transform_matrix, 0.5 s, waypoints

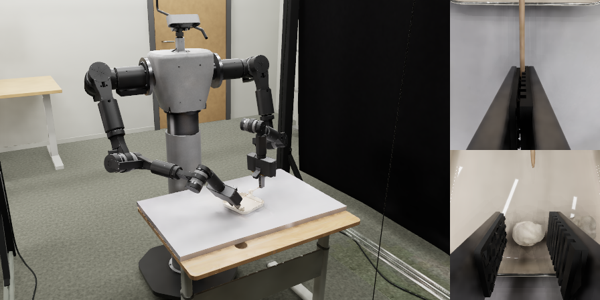R 464 42 26, -19 62 -77, 96 29 0, 28. L 413 210 62, -2 6 -100, -95 -30 0, 1. Camera 1909 -781 885, -83 44 -34, 47 88 0
right matrix: -0.227 0.956 -0.186 0.464 0.732 0.293 0.615 0.042 0.643 0.004 -0.766 0.026; gripper: 0.028
left matrix: 0.304 -0.953 -0.021 0.413 -0.951 -0.304 0.062 0.210 -0.065 0.001 -0.998 0.062; gripper: 0.001

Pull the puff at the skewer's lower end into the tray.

right matrix: -0.224 0.957 -0.185 0.457 0.732 0.291 0.617 0.071 0.644 0.003 -0.765 0.080; gripper: 0.040
left gripper: 0.000
